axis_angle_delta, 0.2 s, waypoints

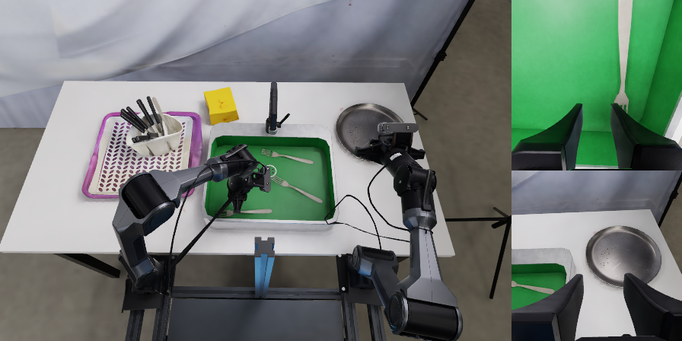R 283 -339 266, 80 -7 -60, -8 -100 1, 39. L 223 54 80, 4 11 -99, -100 5 -3, 28. Camera -170 3 974, 47 -1 -88, -2 -100 0

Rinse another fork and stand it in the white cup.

right position: 0.0 0.0 0.0; gripper: 4.0
left position: -1.1 -2.3 -0.5; rotation: -0.78 0.48 0.40 5.4; gripper: 2.8
